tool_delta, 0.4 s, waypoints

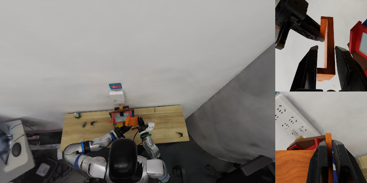R 28 957 257, -30 9 95, 78 59 19, 7. L -42 951 201, 77 25 58, -58 64 50, 21. Camera 1205, 2 90 43, 100 -2 0

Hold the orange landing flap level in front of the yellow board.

R500500500500500500493 L501505535498500502499
